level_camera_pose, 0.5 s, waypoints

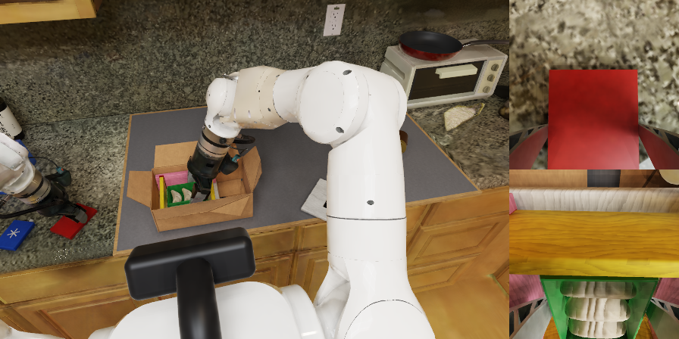R -169 625 563, -41 91 -9, 22 1 -97, 70. L -501 720 553, 10 97 24, 93 0 -37, 70. Camera 735, 0 69 72, 100 0 0
R458656391459591491522501403070 L375680388510597524593500463070

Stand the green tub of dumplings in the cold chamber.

R458649391459591491523501403085 L375680388510597524593500463029
